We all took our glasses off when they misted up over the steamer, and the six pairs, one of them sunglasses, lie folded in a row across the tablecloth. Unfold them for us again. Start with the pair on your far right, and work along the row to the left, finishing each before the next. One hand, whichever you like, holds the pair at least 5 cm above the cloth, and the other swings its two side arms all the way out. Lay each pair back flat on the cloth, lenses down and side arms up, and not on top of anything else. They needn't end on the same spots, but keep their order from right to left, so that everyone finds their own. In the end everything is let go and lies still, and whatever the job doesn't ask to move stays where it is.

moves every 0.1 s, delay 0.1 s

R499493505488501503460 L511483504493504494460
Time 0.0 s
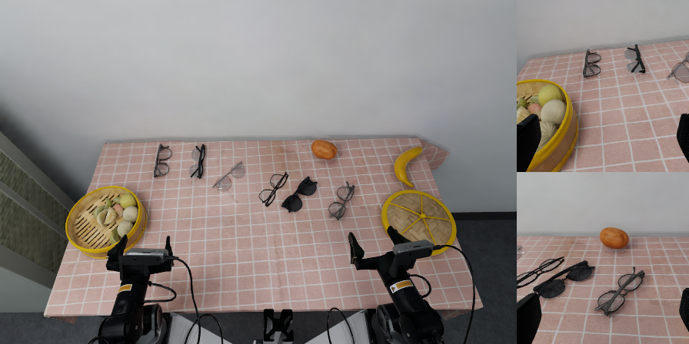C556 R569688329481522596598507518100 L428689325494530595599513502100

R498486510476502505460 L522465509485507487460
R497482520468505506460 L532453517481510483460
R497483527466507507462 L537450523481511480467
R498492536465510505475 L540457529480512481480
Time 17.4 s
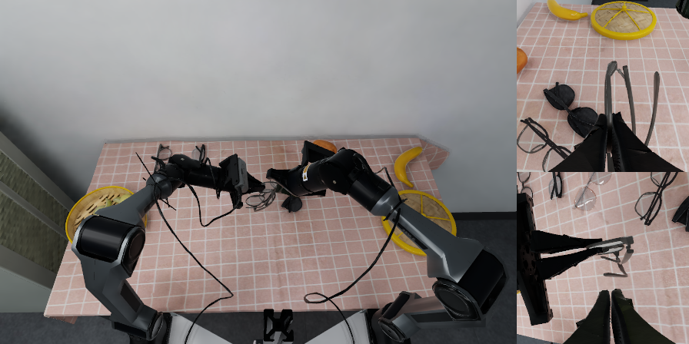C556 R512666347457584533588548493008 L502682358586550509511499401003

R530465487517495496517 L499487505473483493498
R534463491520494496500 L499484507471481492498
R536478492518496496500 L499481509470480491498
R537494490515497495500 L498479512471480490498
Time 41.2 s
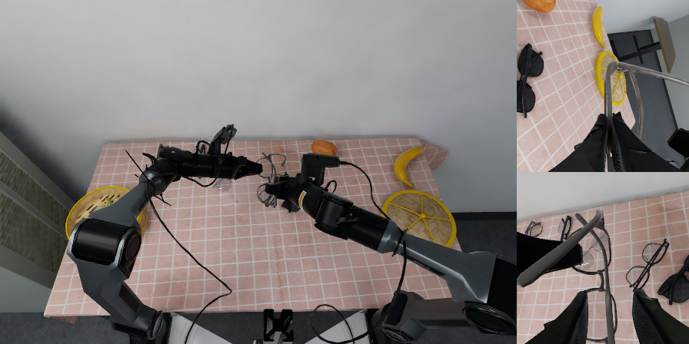C556 R514664351467563570593535513032 L501672366590539520543416468003

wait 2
R507505501498496509500 L493510500507503508498
R515510502496493517500 L485520500515506516498
R520513498494490520500 L479527501521509522498
R515507496496491517500 L483520500517508518498
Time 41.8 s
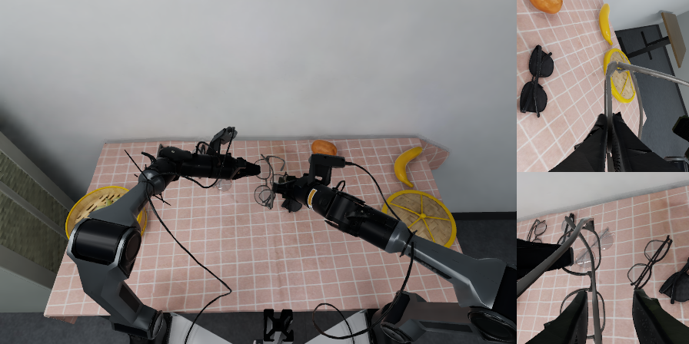C556 R518667352459563566589543515032 L498675366587545520549422461003

R514505494496492514500 L483520499517509518498
R514500496498493514500 L488512499512506512498
R516494499492488513500 L489511498513508512498
R517487503486483512500 L490511495514511513498
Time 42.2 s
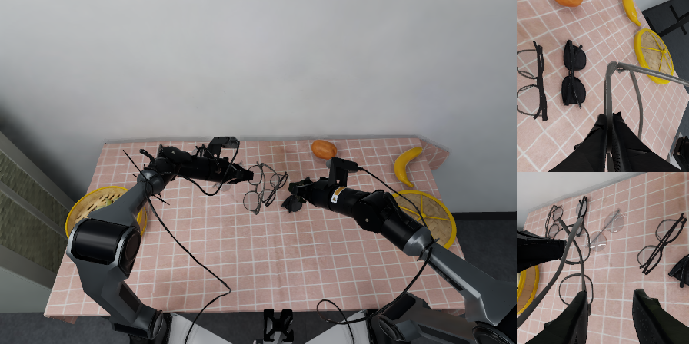C556 R523670351444561557580557518032 L494681366581556520557438446003

R499475513480480506500 L496508492512512510498
R481467523476480499500 L502504489509512506498
R468488508480495490500 L509499488505510501498
R464513489486510483500 L513496485502510498498
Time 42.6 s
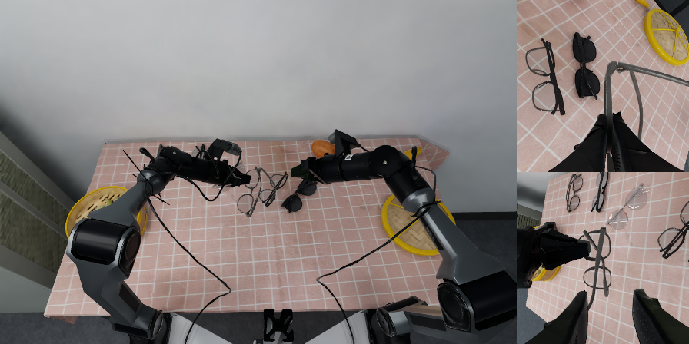C556 R522662357433568531574564519032 L492684365577561518556448435003

R475519484493512487500 L511497487501508498498
R489509495498509494500 L508498491501505499498
R499500504501505499500 L504499495501503500498
R499498504 L503500496
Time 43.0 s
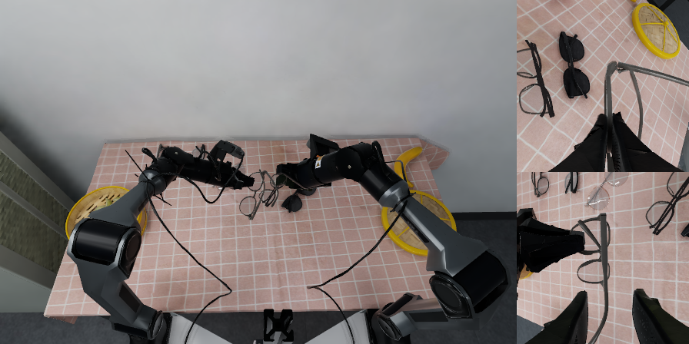C556 R515667352447580528584553507032 L495683363579559514551448431003

R499497504 L503500496
R498497503 L503500496
R498497503 L503500496
R498497503 L503500496
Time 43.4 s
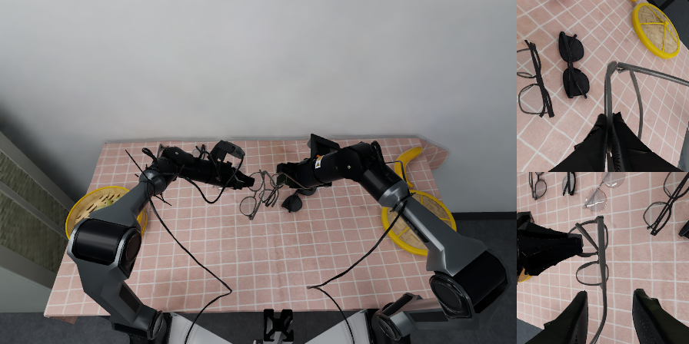C556 R515667352448580529585553505032 L495683362579559514551448431003

R498497503 L502500496
R498497503 L502500497
R498497503 L501500498
R498498503 L501500498
R499498501 L501500498
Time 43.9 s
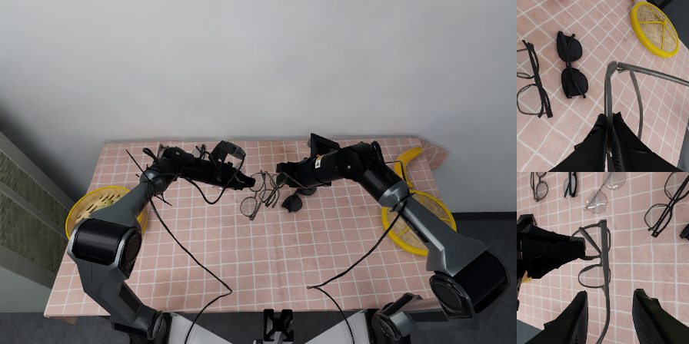C556 R515667353448580530584553506032 L495683362579559514550448431003

L500500498
hold
hold
hold
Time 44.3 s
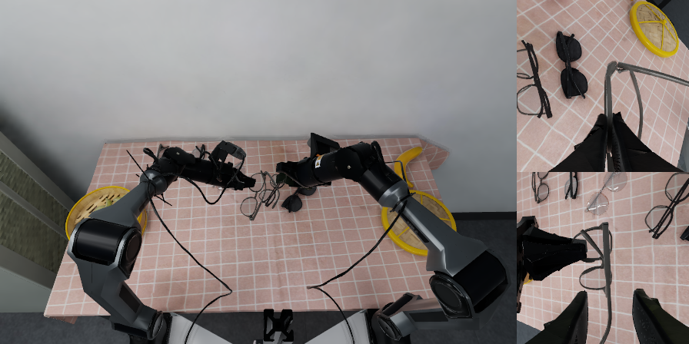C556 R515667353447580530584554506032 L495683362579559513550449430003

R494507505502498501500
R489515511504497501500
R485522513504496501500
R483527512502497500500
R486522507
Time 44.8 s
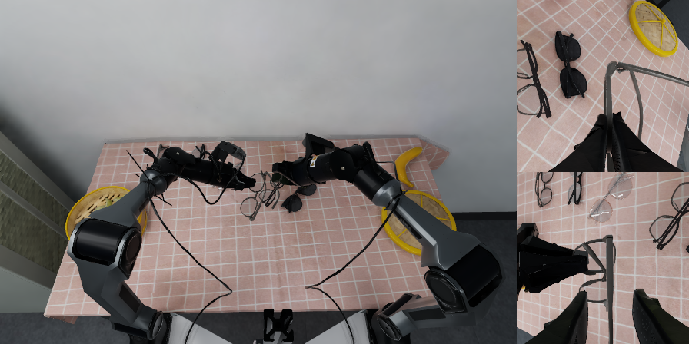C556 R512671357446578532584554510032 L496683362580559513550448430003

R489516504
R492512503
R493511502
R496509501
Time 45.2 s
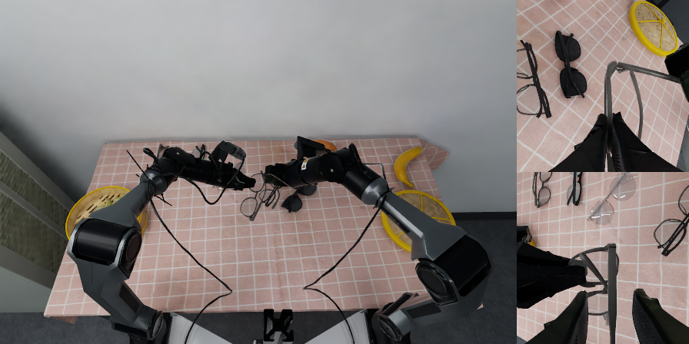C556 R508675359446578533584554511032 L496683362580559513550448430003

R498506499
R499504498
R499503498
R499504498499499500474
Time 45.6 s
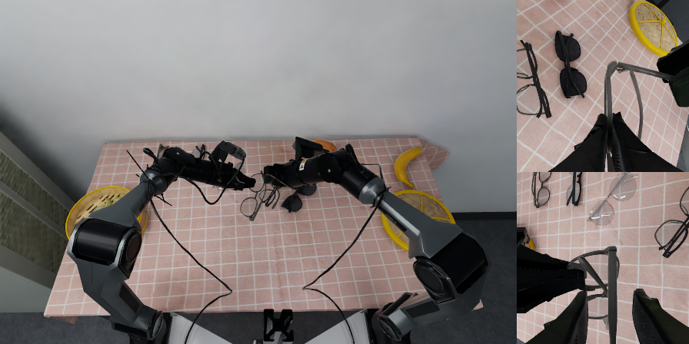C556 R507676359446578533584554511032 L496683362580559513550448430003

R499504498499500500474
R499503498499500500487
R499503498
R499503498
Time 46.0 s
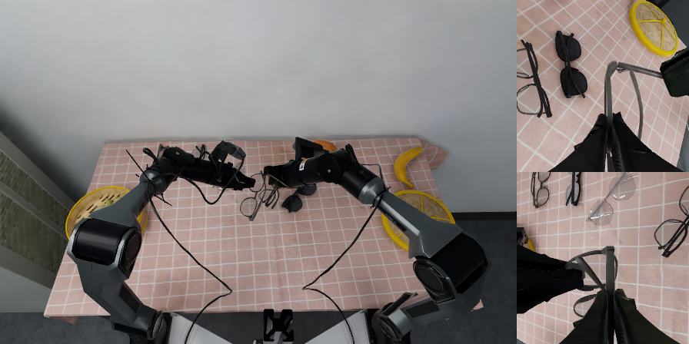C556 R508677359446578533584554511005 L495683362579559513550449430003

R499502498
R501503492500502501500 L503500497505505501498
R503504487500504502500 L505501493510510502498
R505505482501506502500 L507502490514514503498
R506504480501507502500 L508501489515515503498
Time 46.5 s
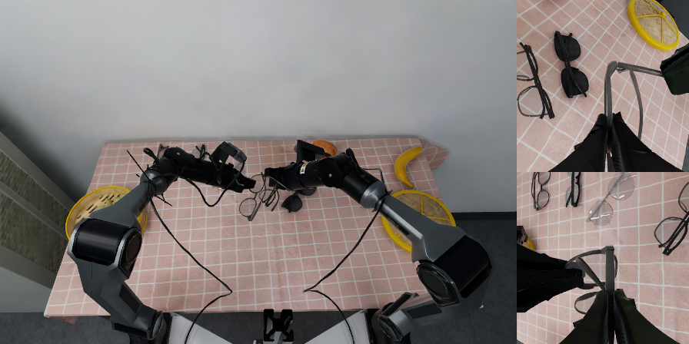C556 R508677357446577535583555508005 L496684361579560512546454424003

R505503480501507502500 L508500489516516503498
R504502480501507502500 L507500489516516503498
R504502481501506502500 L506500490517516502498
R503502482501506502500 L506500490516516502498
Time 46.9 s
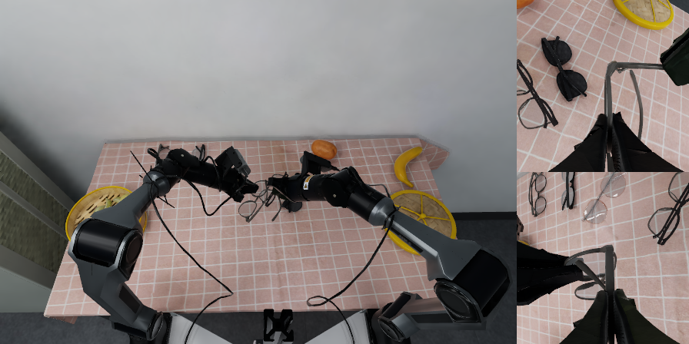C556 R510678352448575541582557501005 L498684358578562508533470410003

R503502483501505503500 L506500490516516502498
R502502483500505503500 L505500491516515502498
R501501484499504503500 L504501492517515502498
R501501485498503503500 L502501492518516502498
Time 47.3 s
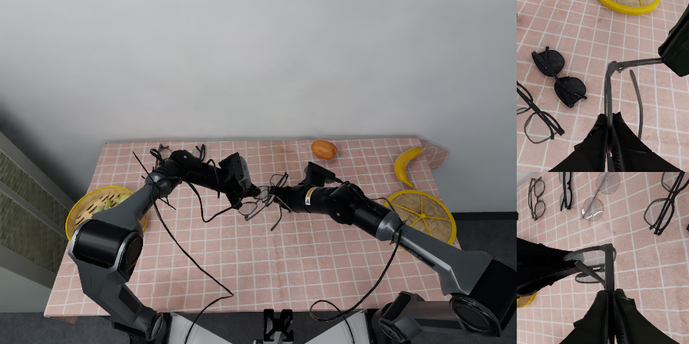C556 R511679346449574544581559496005 L499685355578562505517487402003

R500500486498502503500 L501503492518516502498
R500500487497501503500 L499504493518516502498
R501499492 L498504495512512502498
R502497496 L498504496507507502498
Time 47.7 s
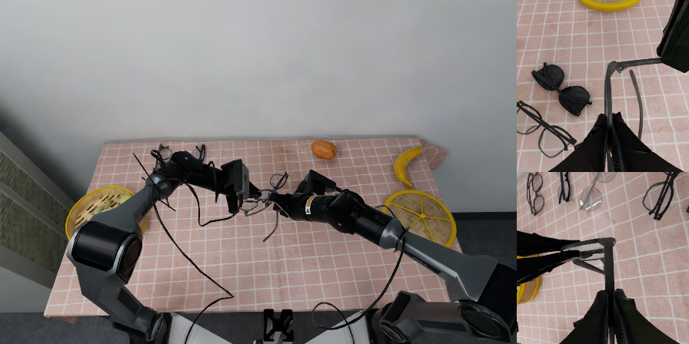C556 R510680342448574542580560493005 L500684353578562505502505400003

R503496499 L498505497503504502498
R503496499 L498505498502503502498
R513482495507499499528 L500501501493495499498
R524468491513497497528 L501497505485487496498
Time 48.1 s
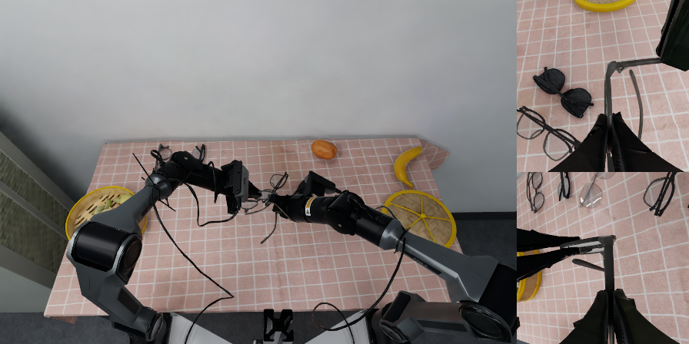C556 R510680341447574542579561493010 L500684353578562504499508400003

R534459491517496496516 L501494508477481493498
R538459493518495495500 L503490511473477491498
R539469495517495495500 L503488513472476490498
R539476498515496495500 L503488513471476489498
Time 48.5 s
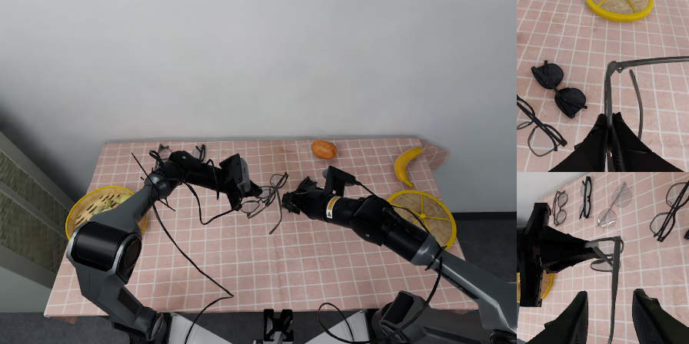C556 R519665340445564554579561508032 L500682354581559506517487402003

R533490498511498495500 L502488515471476489498
R528501498508499495500 L502487516471477488498
R511507507506502493500 L501488517471477488498
R495507518506504493500 L501487517471478487498
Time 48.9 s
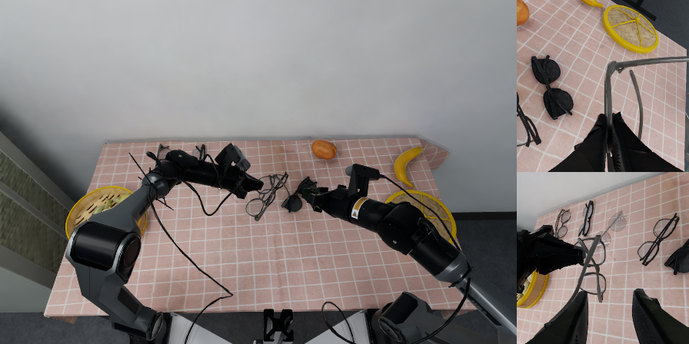C556 R529660340447559561581555518032 L501678358585552510536457417003

R477506527506506492500 L500487518470478487498
R466506532507506491500 L500487518470479487498
R461508527507506490500 L499487519470480487498
R460509520507505489500 L499486519471480486498
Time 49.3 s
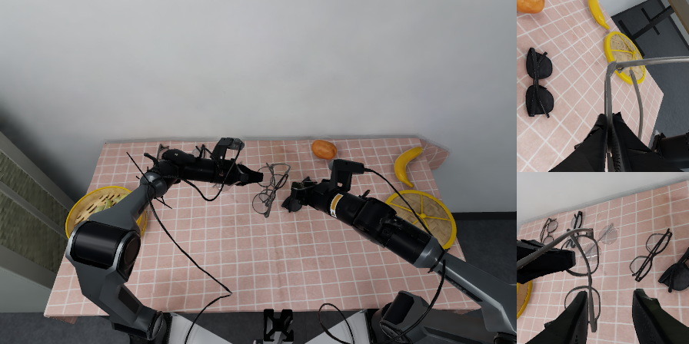C556 R522663348456560567587546517032 L501674362588544515545430445003

R476505512505504493500 L499490515480486490498
R492503507503504495500 L499494510489492494498
R502502504501503497500 L499498508496496497498
R505501503500502498500 L499499507498497498498
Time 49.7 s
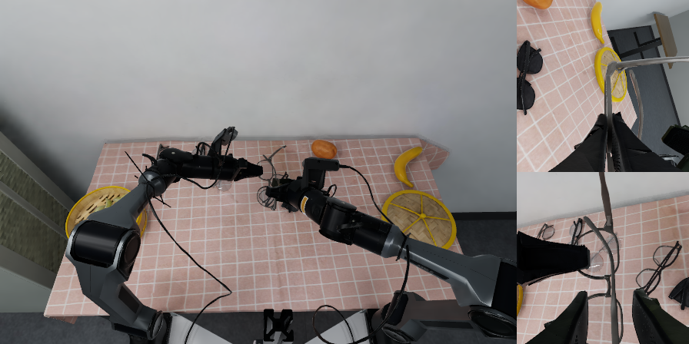C556 R513665351461558571590540517032 L501672364590539519544417466003

R504501502 L499499507498497498498
R504502502 L499499507498498499498
R503501501 L499500506
R503502501 L499500506
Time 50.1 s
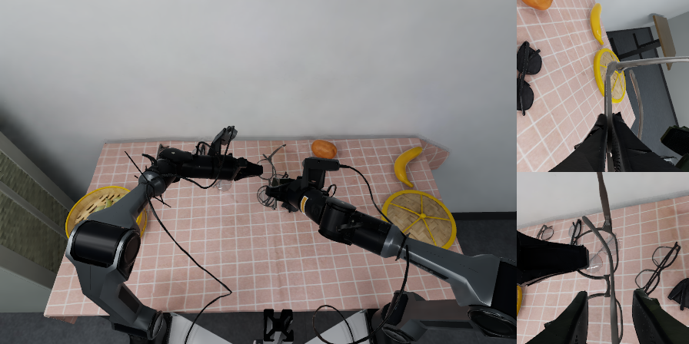C556 R513665351461558571590540516032 L501671365590539519543416467003

R503502501 L499500506
R504502501 L499500506
R504501501 L499500506
R504502502 L499500505
R504502502 L499500505
R504502501 L499500504
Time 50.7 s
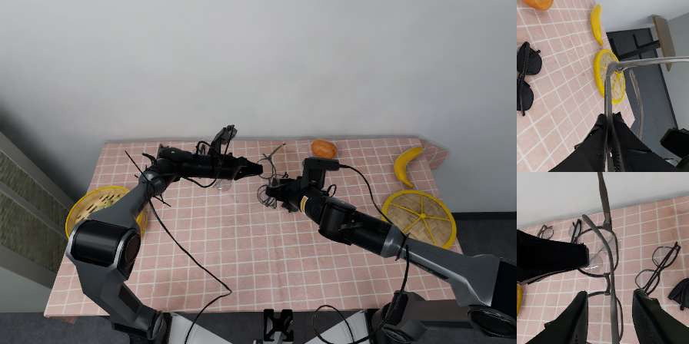C556 R513665351461558571590540516032 L501671365590539519543416468003

R503501501 L499500504
R503502501 L499500504
R504502501 L500500503
R504502501
R504502502
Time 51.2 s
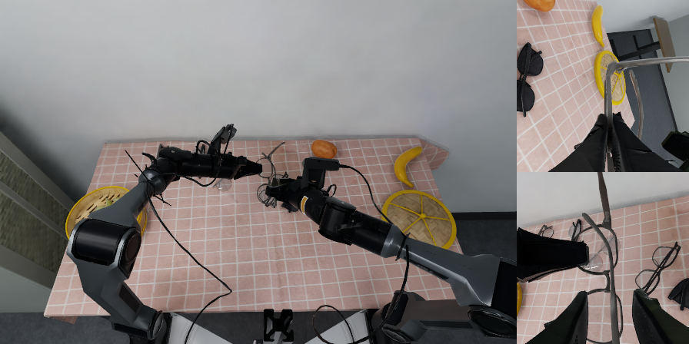C556 R513665351461558571590540516032 L500671366590539519543415469003

R504502502
R504502501
R503502501
R503502501
R504502501
R504502501
R500506507494500497500
R496511512489499495500
R492519518488499495500
R491527521489499495500
R494524517493500496500
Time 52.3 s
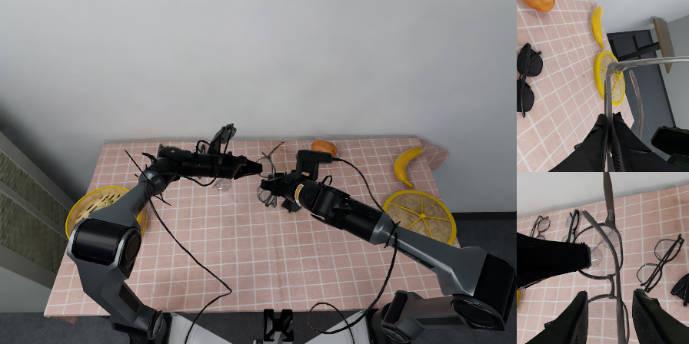C556 R510668355462566565591538514032 L501671366590539520543415469003

R496516512497500498500
R496509509
R497506509
R499505507
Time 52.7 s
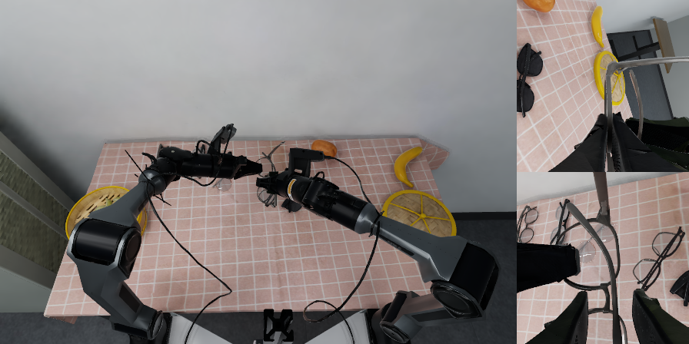C556 R508673359464570562592537513032 L501671366590539520543415469003

R500503505
R501501503
R502500503
R502500503500500499474
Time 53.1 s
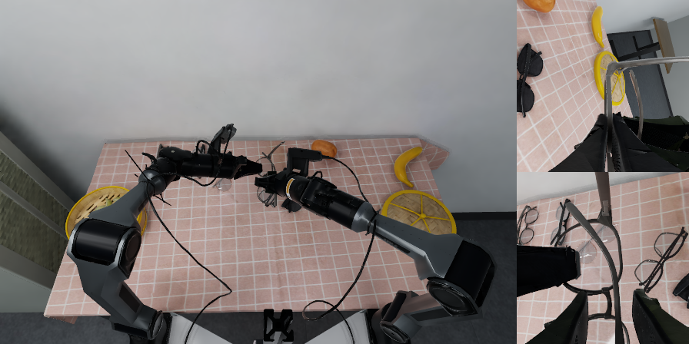C556 R507674359463570562592537513032 L500671366590539520543415469003

R502500503500500499474
R502500502500500499487
hold
hold
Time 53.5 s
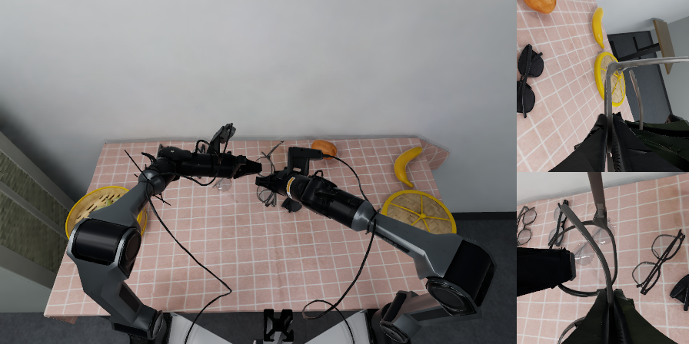C556 R508674360464570562592536513003 L500671366590539520543415469003

hold
R507491496501501501500 L500503503497498499498
R513483492503501501500 L501505506494496499498
R517480487505501501500 L502507508492495498498
R519480484506500501500 L501509511492494499498
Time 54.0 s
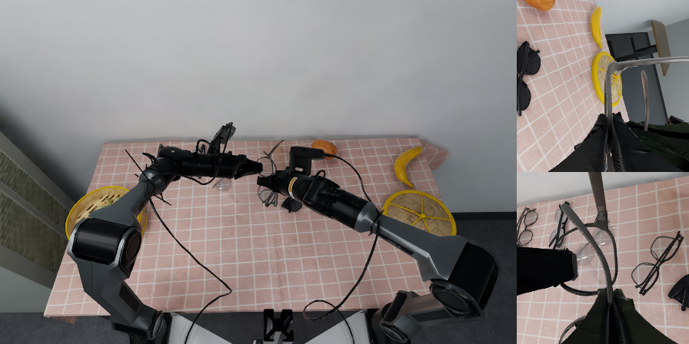C556 R509672359464569563592536514003 L501671366591537519541413474004

R518483482507500502500 L499512513492493500498
R517487481506500502500 L496513517493492501498
R512491486504501501500 L494511517496492502498
R512495491507502502500 L493511520496491502498
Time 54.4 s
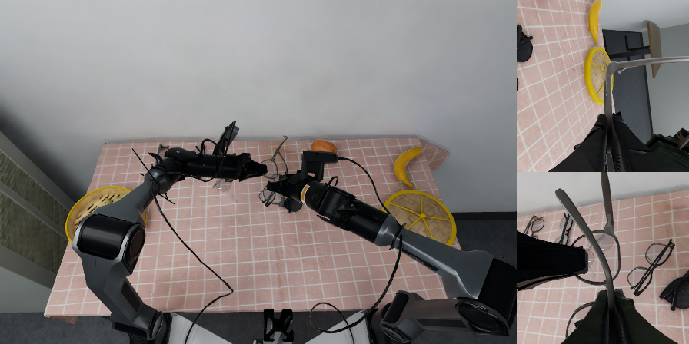C556 R514667355462563568592536517003 L504673366592536517539409485003

R513497493509503502500 L493511522495490502498
R513498494510503503500 L494511522494490501498
R512499498510503503500 L494510521494490501498
R511499500510503503500 L493509520495490500498
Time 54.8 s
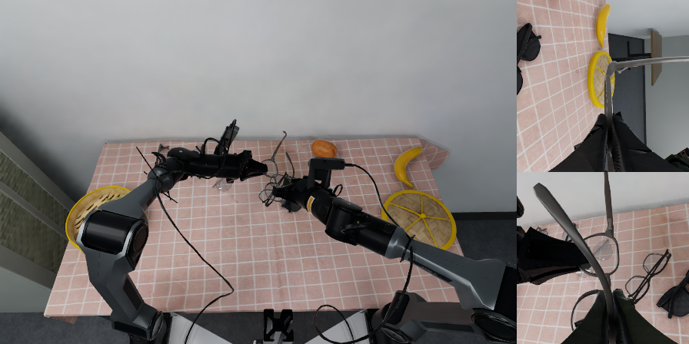C556 R517666353462556574591537519003 L504676369591538519540408495003

R511500501510503503500 L493508519495490500498
R511500501510503503500 L494508518494491500498
R510500501508503502500 L494506517495492500498
R508500500505502501500 L493504515497493501498
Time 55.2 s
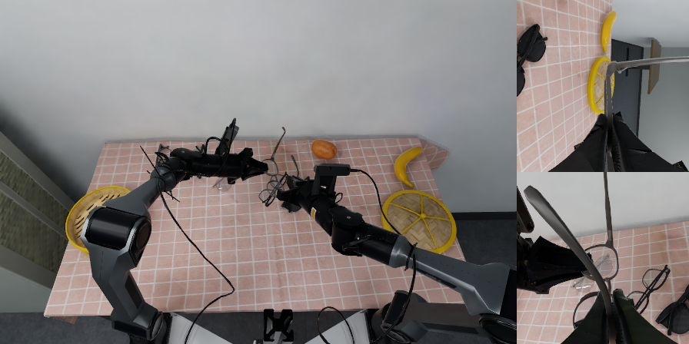C556 R519666354462546580590537521003 L504678371590539520539408502003

R506498499503501501500 L491503514498493501498
R505498498 L491503513498493501498
R505499498 L491503513498493501498
R505499499 L490503513498493501498
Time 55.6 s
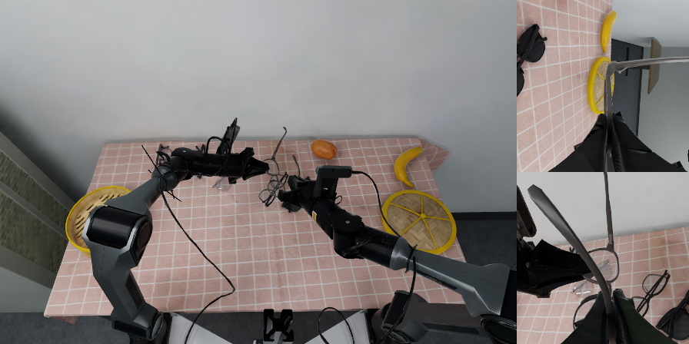C556 R520666354462543582590538522003 L505678371590539520539408503003

R504499499 L490503513498493501498
R504499499 L490503514498493501498
R504499499 L490503514499493501498
R503500499 L489503514499493501498
R503499499 L489503514499493501498
R503499499 L489503514499493501498
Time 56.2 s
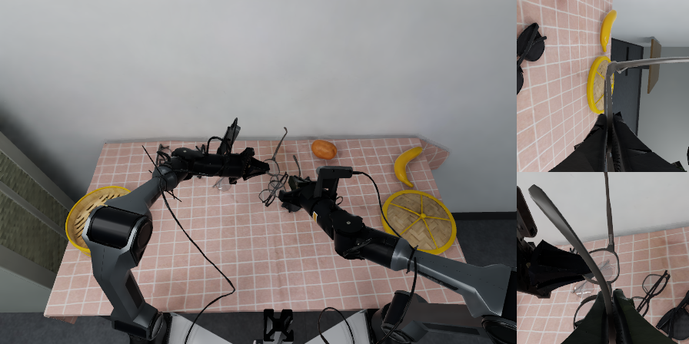C556 R520666354462543582590538522003 L505678371590539520539408503003

R503500499 L489503514499493501498
R503499499 L489503514499493501498
R503499499 L489503514499493501498
R503499499 L490503513499493501498
R503499499 L490503513499493501498
R503499499501501500496 L490503513499493501524
R503499499 L490503513499494501524
R503499499 L492503510499495501515
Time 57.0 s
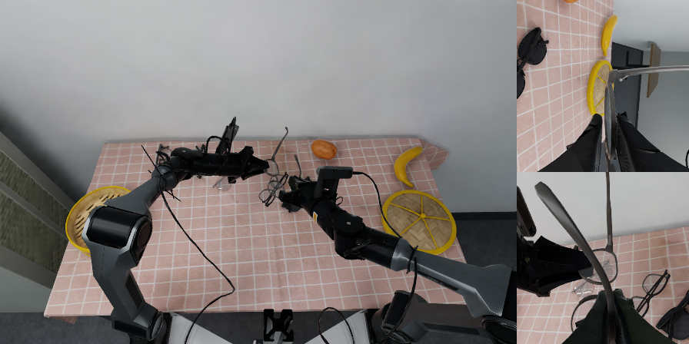C556 R520666354462543582590539522003 L503679374588539525539408507018

R503500500 L503500495
R503499501 L507499491501505500500
R502500501501500498507 L508499490501505500500
R502500501 L498494486501506500500
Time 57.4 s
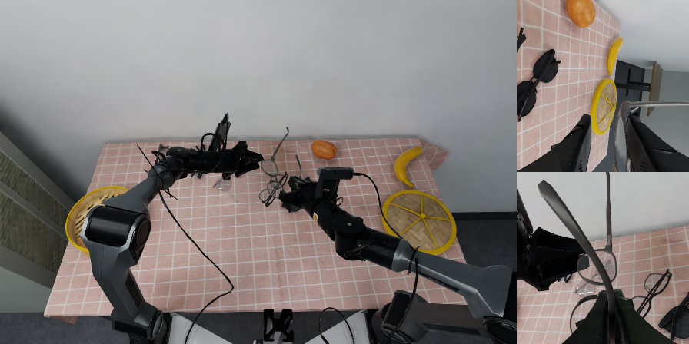C556 R520666354461543582589540521003 L499679378586541531539409510026

R502500501 L489490483501506500500
R502500501 L482486480501506500500
R502500501 L479485476501507500500
R497523490493493493500 L485475469507507502500
R492546480485485489500 L492465463512506505500
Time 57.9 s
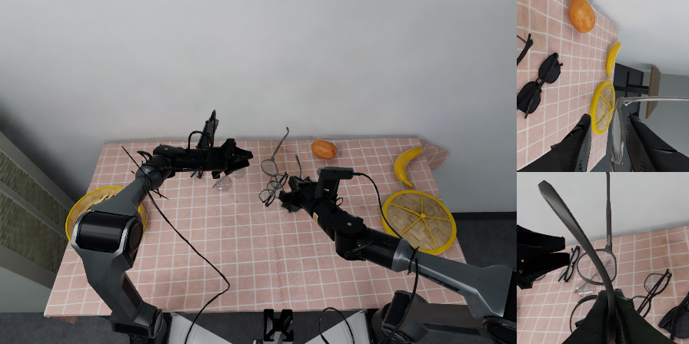C556 R520666353461543581590539522003 L491675377586540533539408510026

R486555472482479490500 L495460459517504508500
R481553469482477495500 L495460457519503510500
R480537478490479501500 L490489463514500515500
R481523486496483505500 L486516469508498519500
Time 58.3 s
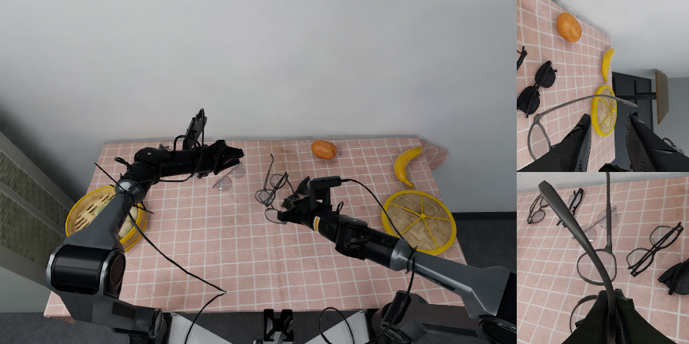C556 R516682345451561562587536534003 L487662369582540542546411495026

R489510502504490508500 L491523478503500515500
R497501514509496508500 L498517485501502509500
R510498524512501506500 L504507487501505504500
R513498522511505503500 L507503487501506502500
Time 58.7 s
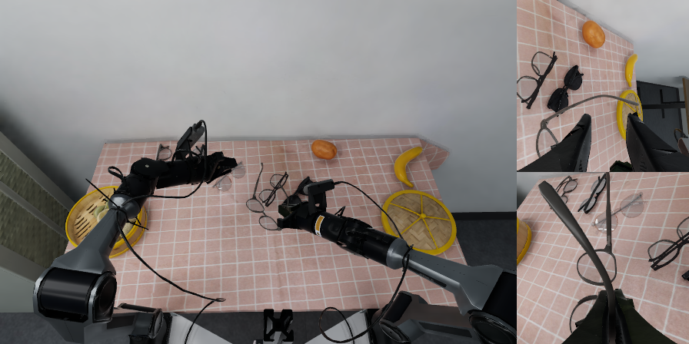C556 R514686345440555558580540545003 L482666365574548547557418495026

R522499529513511500500 L507502487501506502500
R539505536514519495500 L507502487501506502500
R557510543516525490500 L507502487501506502500
R570517539512528484500 L507502487501506502500
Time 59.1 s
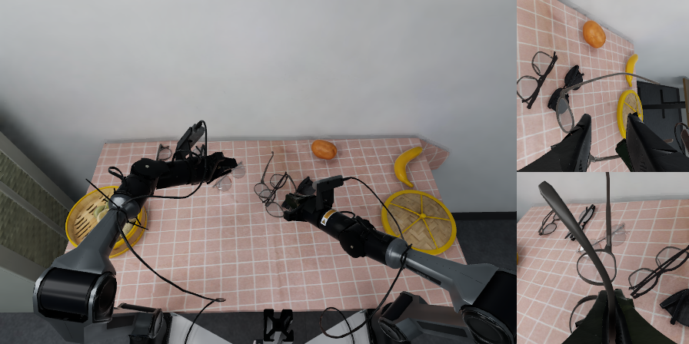C556 R521686354446546571584535541003 L482666365574549547557418495026

R574521532509528481500 L507502487501506502500
R575525521504526478500 L506502489501505502500
R577529513501526477500 L504502492501504502500
R575533504498524476500 L503501495500503501500
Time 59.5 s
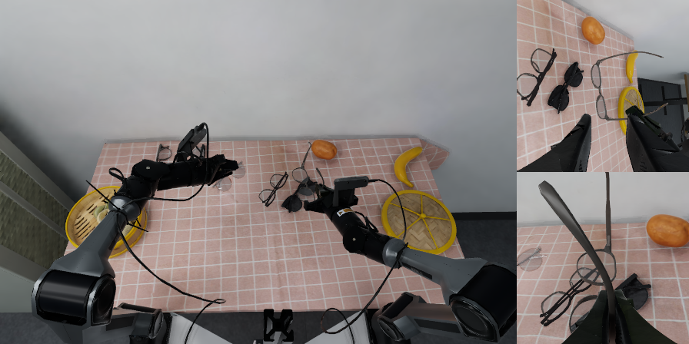C556 R543692364479545587598514517003 L483666363574549546558419493026

R574537498496524476500 L502501496
R554541495496517482500 L502501496
R535543495497511488500 L502501496
R515537496499504496500 L502500496
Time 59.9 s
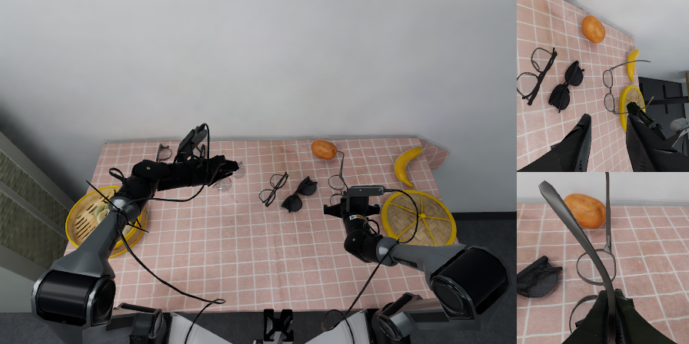C556 R564704364510550586599490494003 L483666363574549546559419492026

R503529498500500500500 L502501496
R499516499 L502501496
R500507500 L502500496
R502502500 L502501496
